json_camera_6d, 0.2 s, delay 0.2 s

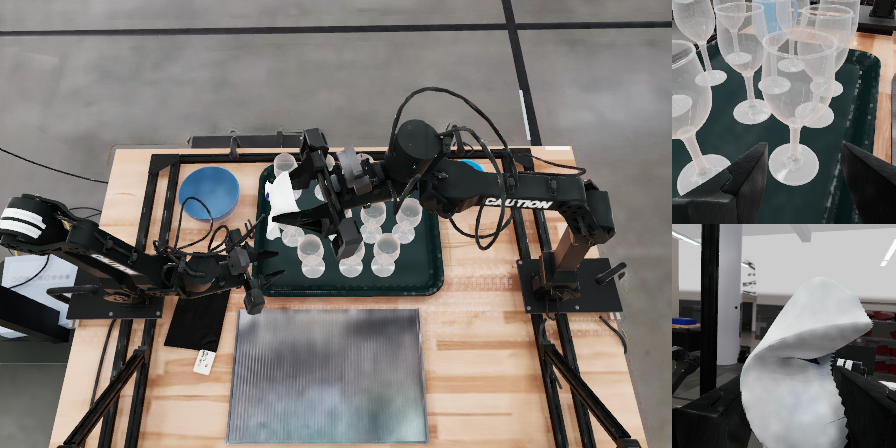R -79 -26 603, -93 21 -29, -31 -88 35, 38. L -128 86 993, 87 -18 45, 38 84 -39, 39. Camera 1047, -1 -42 -91
{"right": {"position": [-0.079, -0.026, 0.603], "rotation": [0.185, -0.417, -0.890, -0.314, -0.883, 0.349], "gripper": 0.038}, "left": {"position": [-0.128, 0.086, 0.993], "rotation": [0.307, -0.513, -0.802, 0.376, 0.839, -0.393], "gripper": 0.039}}

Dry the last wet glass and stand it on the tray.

{"right": {"position": [-0.060, 0.092, 0.716], "rotation": [-0.340, -0.520, -0.784, -0.286, -0.737, 0.613], "gripper": 0.035}, "left": {"position": [-0.128, 0.086, 0.993], "rotation": [0.307, -0.513, -0.802, 0.376, 0.839, -0.393], "gripper": 0.040}}
